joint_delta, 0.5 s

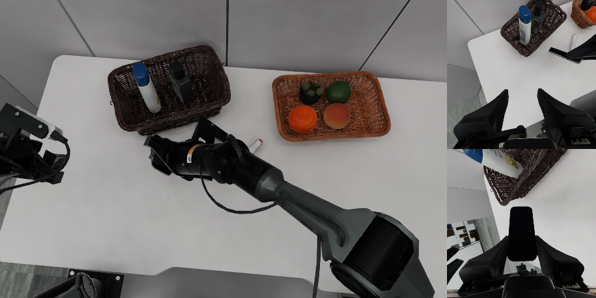R joints 53 122 -93 22 29 54, 292 170 161, 19 63 -75, -18 -73 -66, 50. L joints 33 70 -56 -24 66 60, 255 373 253, 43 -16 -89, -37 -93 -1, 56. Camera 69 21 855, 35 3 -94, 9 -100 0

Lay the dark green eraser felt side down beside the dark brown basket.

R627663332033518697458 L612545451583515376494
